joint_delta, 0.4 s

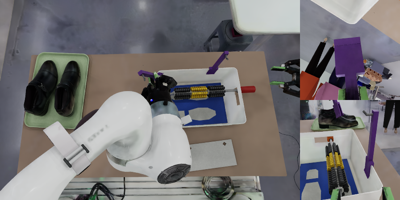R joints -58 18 27 -115 62 86 -136, 538 -458 224, 18 97 -19, 98 -17 8, 50. L joints -62 1 12 -116 66 132 49, 517 -16 271, 80 9 -59, -42 78 -46, 14. Camera 305 3 847, 23 -1 -97, -2 -100 0

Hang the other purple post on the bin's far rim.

R500500500500500500500499 L520585501614396528763486
